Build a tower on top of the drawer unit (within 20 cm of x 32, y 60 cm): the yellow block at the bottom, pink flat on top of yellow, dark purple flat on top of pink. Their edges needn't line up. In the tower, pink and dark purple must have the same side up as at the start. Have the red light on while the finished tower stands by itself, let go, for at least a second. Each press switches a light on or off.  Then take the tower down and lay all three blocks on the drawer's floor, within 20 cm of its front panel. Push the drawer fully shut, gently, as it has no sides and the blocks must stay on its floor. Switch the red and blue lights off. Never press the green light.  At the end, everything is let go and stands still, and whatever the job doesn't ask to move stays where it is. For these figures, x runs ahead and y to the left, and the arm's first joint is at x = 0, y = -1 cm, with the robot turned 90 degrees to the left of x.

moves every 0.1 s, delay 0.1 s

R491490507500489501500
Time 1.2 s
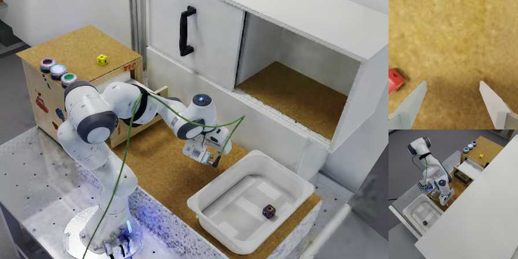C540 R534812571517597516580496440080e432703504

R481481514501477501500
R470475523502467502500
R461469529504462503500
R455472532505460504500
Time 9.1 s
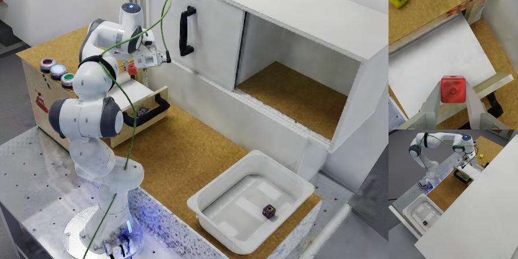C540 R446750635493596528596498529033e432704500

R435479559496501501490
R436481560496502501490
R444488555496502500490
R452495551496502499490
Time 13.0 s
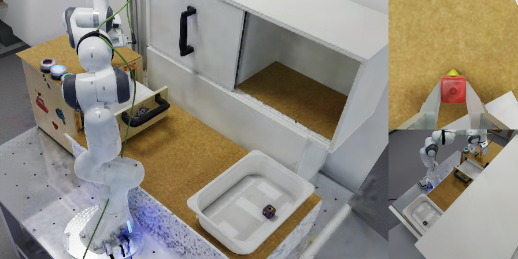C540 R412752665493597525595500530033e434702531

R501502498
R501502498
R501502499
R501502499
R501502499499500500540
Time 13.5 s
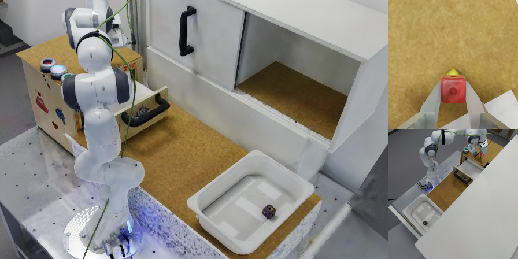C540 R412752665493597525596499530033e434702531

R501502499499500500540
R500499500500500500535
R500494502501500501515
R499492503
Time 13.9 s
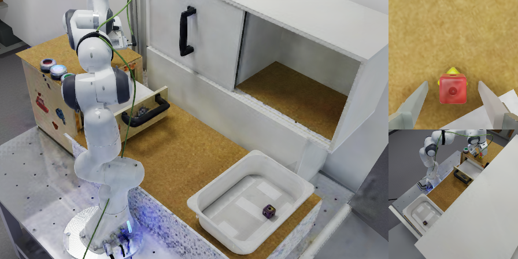C540 R412755664493597523596500529077e434702531

R499492503
R498493503
R498495503
R499481502
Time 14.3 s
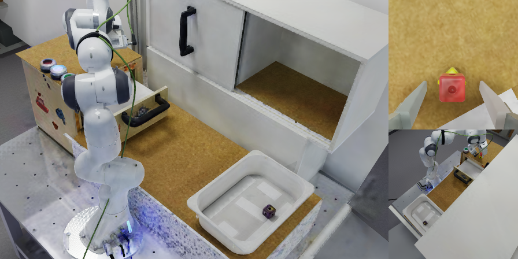C540 R412753664493597525596499529079e434702530

R499466500
R515454487499507501500
R530450474499516501500
R549470457499525501500
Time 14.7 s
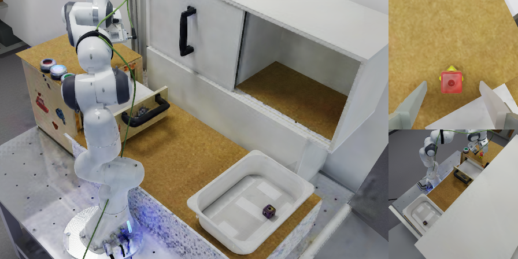C540 R414744663493596526596499527079e434702529

R562492444499530500500
R568513435499532500500
R570527429499533500500
R570534426499533500500
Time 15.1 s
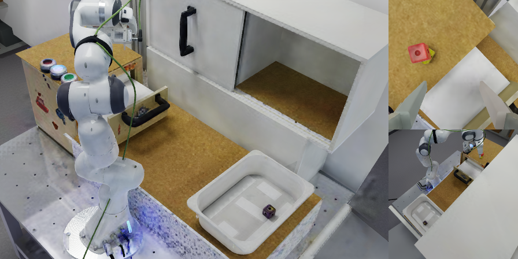C540 R432737650500597526600500500079e432701516

R570535427500533500500
R570534430501534500500
R570533432502534499500
R571533434503534498500
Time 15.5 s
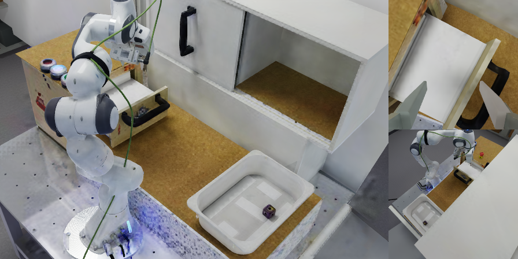C540 R452745629506597522595501468079e427705499

R571532435503533497500
R571532435502533497500
R571531435502533497500
R571530435502533497500
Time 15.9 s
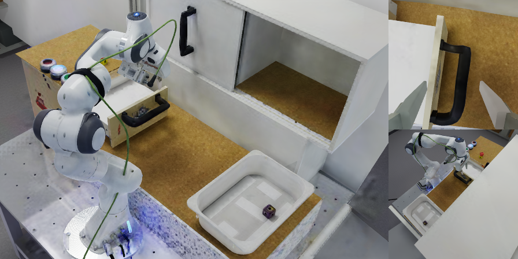C540 R474754609513597519580501439079e419710488

R571529436502533497500
R570529436501533497500
R570529437501533497500
R570529438501533497500
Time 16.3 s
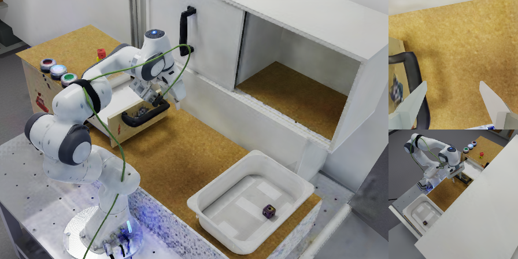C540 R495761589519597513556500417079e411714486

R570528438501532497500
R569528438500532497500
R570528439500532498500
R571529441499532498500
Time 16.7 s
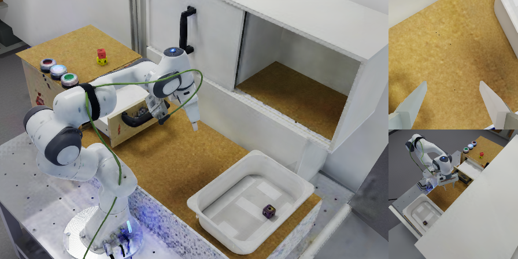C540 R516769569524597507526501403079e407714490

R574530442499532499500
R576531443498533499500
R577531443498533500500
R578530443498533500500
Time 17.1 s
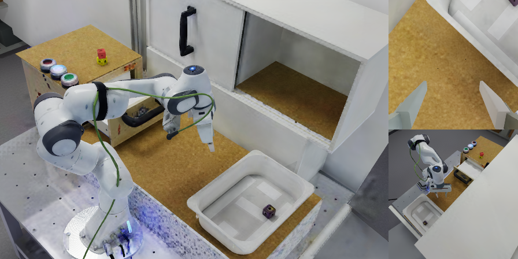C540 R535777549526597500494502400079e410709499

R579529443497532500500
R580531443497532500500
R580534443497532500500
R579537444497532500500
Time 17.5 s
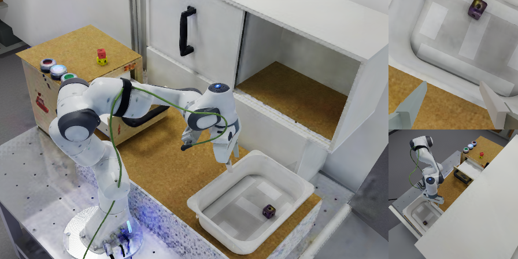C540 R555785530524597493462502408079e425703508

R579539444497532501500
R573538450497529501500
R567536455497526500500
R556530466497521500500
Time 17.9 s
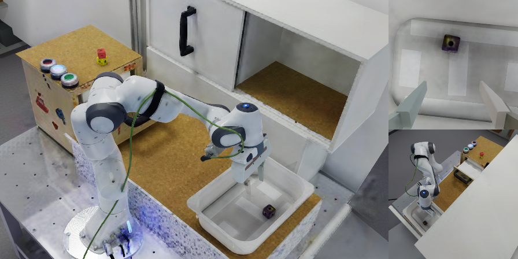C540 R574795512519597485435501424079e446702515

R545524475498517500500
R531515488499511500500
R520508497500507499500
R511504503501504499500
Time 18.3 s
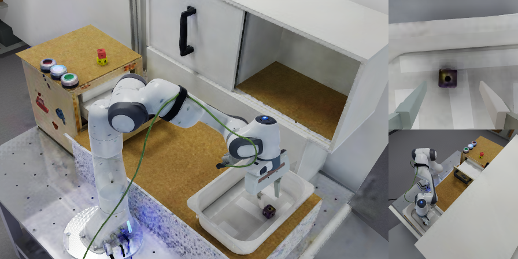C540 R586802503516597479425498434079e461704518

R506503505502503499500
R504503505502502499500
R503504505
R503504504
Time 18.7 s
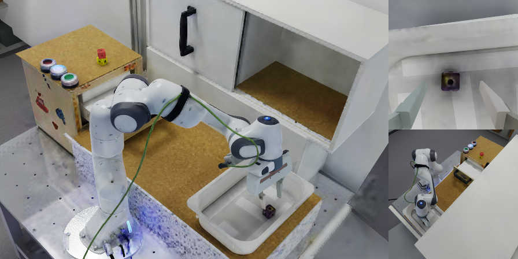C540 R587802503516597479424499436079e462704518

R503503504
R503503503
R502502503
R501501502
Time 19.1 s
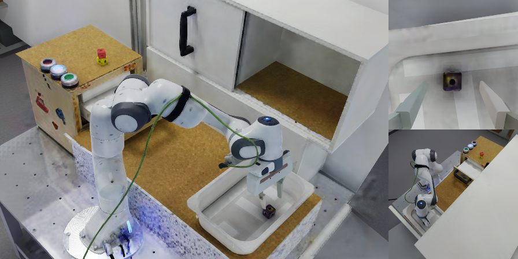C540 R587802503516597480423500436079e463705518

hold
hold
hold
hold
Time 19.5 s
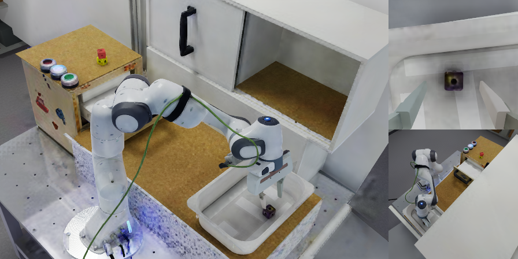C540 R588803504517597480423500436079e463705519

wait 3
R500514500
R499527500
R499537500
R498543500
R497539500
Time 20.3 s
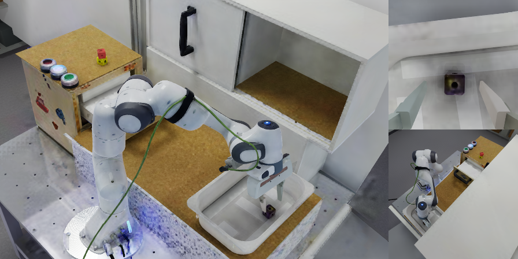C540 R588809504517597480423500436079e466706519

R497532500
R497519500
R496509500
R496502501
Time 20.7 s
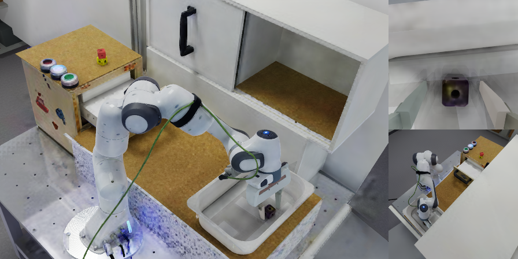C540 R589818503516597479423499436079e470707520

R496500501
R496500501
R495500501
R495500501
R495500501
R496499500
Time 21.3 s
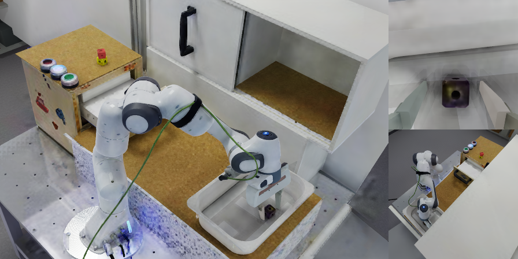C540 R589818504516597480423500436079e470707520

R496498500
R497498500
R498498500
hold
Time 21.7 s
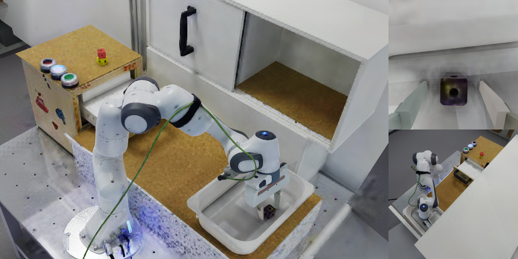C540 R588818504516597480423500436079e470707520

hold
hold
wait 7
R501501499499500501492
R501501500499500501492
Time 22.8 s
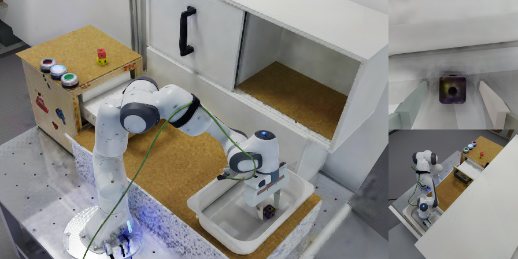C540 R587818504517597480423500436077e469707520

R501501500499500501485
R501501500499500501485
R501501500499500501485
R501501500499500501485
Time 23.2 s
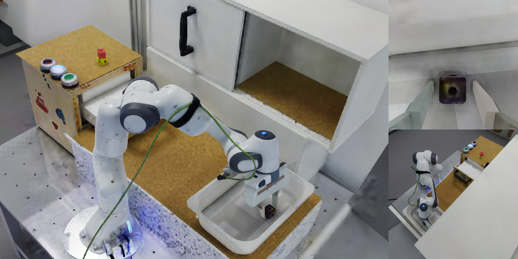C540 R587818504517597480423500436057e469707520

R501500499499500501485
R501500499499500500485
R501499499499500500485
R502499499500500500485
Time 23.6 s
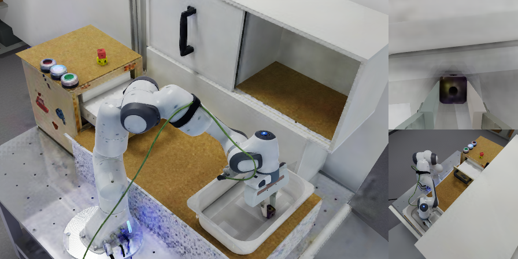C540 R587818504516597480423500436036e469707520

R501499498500500500485
R501499499500500500492
R501499499500500500492
R497483502500500500492
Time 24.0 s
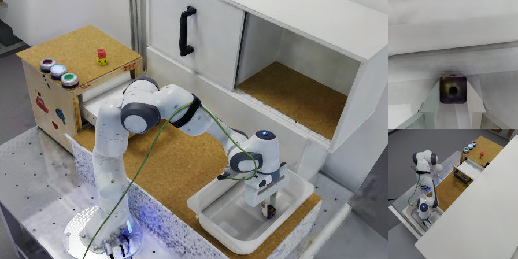C540 R588818504516597480423500436035e469707520

R493468505
R478449519500492500490
R462435533500484499490
R444430546500475499490
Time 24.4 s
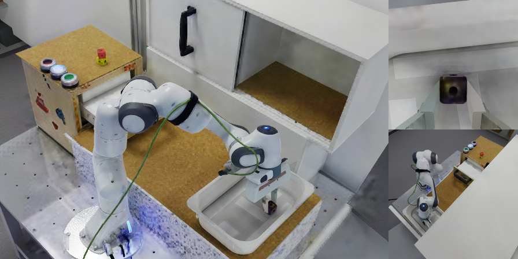C540 R587811506516597480424499435035e465706519

R431432553501469499490
R421441556501467499490
R418450556501466499490
R417459556501466499490
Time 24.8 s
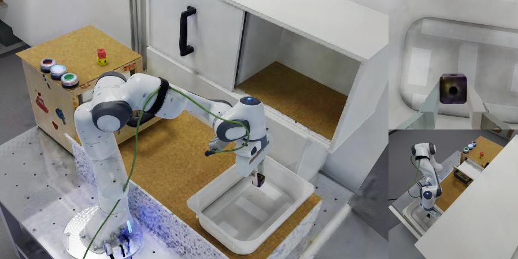C540 R573790522520597485444499417035e444702515

R417465557501465499490
R417470559501465499490
R417474561501465499490
R417477563502465500490
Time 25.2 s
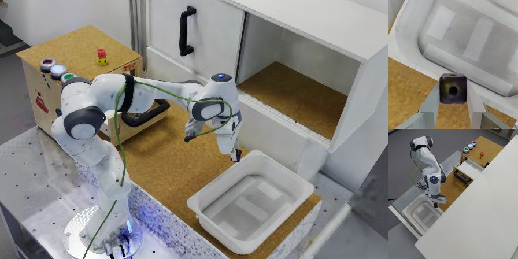C540 R552778540524597490473497404035e423704507

R417479564504465500490
R417480565504466501490
R417481564505466501490
R417481563504465501490
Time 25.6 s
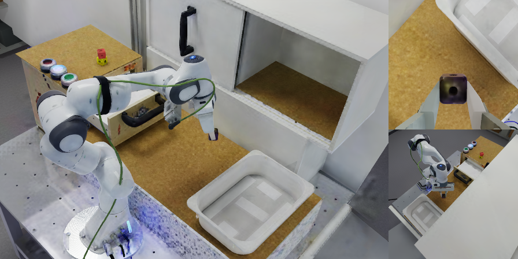C540 R530770559526596498506496400035e411709498

R418480563504465501490
R419480562504465502490
R420480562504465502490
R422478561503465502490
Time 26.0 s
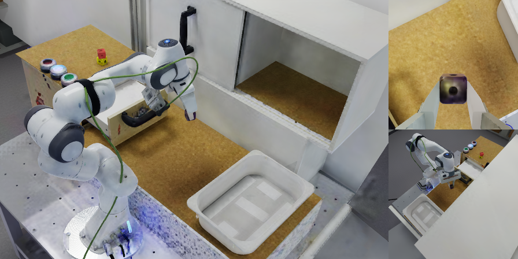C540 R508763579526596507537496407035e408713489

R423476561503465503490
R423475561502466503490
R424474562502466503490
R425475565501466504490
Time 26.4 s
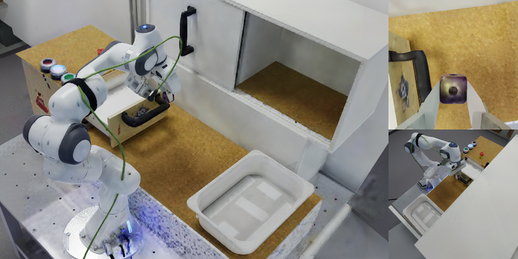C540 R486756597523596515565497424035e412714486

R426476567500465504490
R427477568500465505490
R428477568499466505490
R428476568499466505490
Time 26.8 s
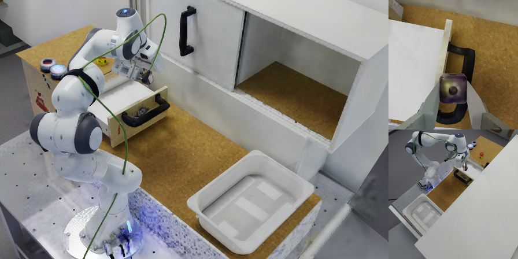C540 R464748616517596522586496449035e419710489

R427475568499466505490
R426474568499466505490
R426474568499466505490
R426476568499466504490
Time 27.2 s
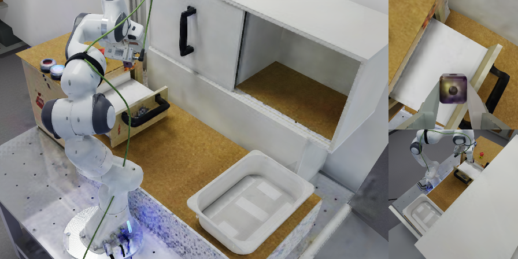C540 R443741635509596526598496479035e426704502

R426477568499466504490
R431483563498469504490
R437488558498471504490
R454499546498477503490
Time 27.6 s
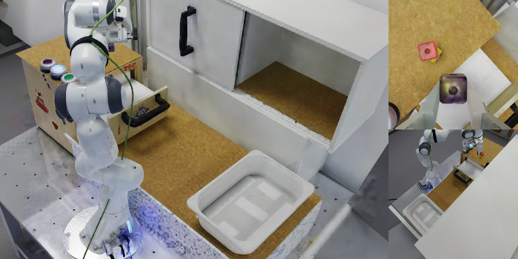C540 R422735654500596526599497510035e432701520

R468508535499481502490
R483508521500487501490
R492504510500492500490
R496498505501495500490
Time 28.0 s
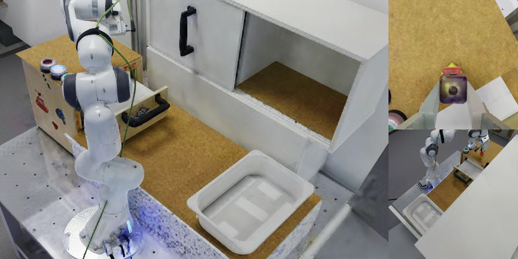C540 R413738664493597523596501526035e434702533

R497495502502496500490
R497496501502496500490
R497497501501497500490
R498499501
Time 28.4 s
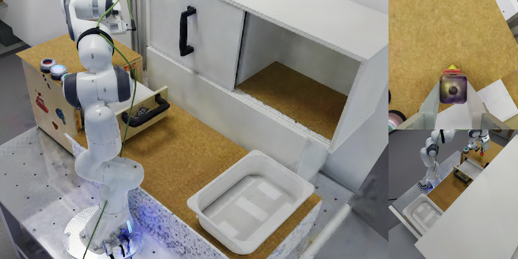C540 R412737664493597524596500528035e435702534

hold
hold
hold
hold
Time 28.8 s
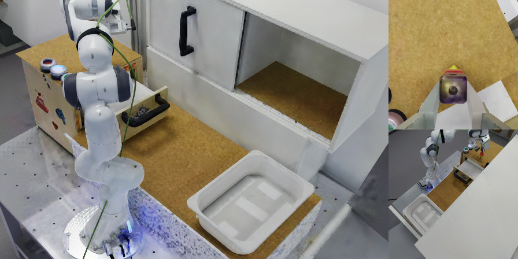C540 R412737664492597524595500530035e435702534

hold
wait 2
R498506501
R499511501
R499516501
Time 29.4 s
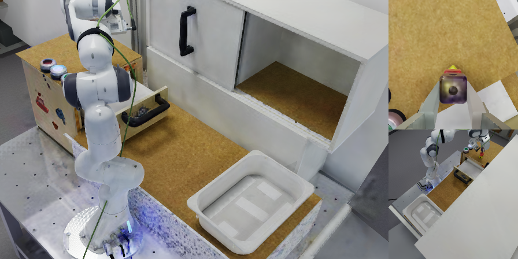C540 R412737664492597524595500530035e435702534

R499519500
R499518499
R499516498
R500510497
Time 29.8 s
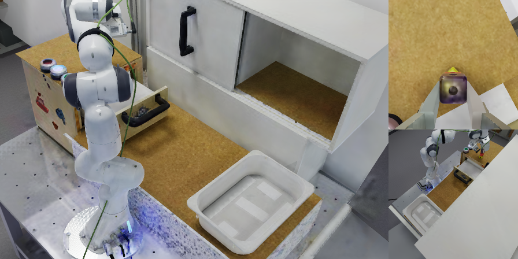C540 R412742665492597523595500530035e435702534

R500506496
R500503496
R500501496
R500501496
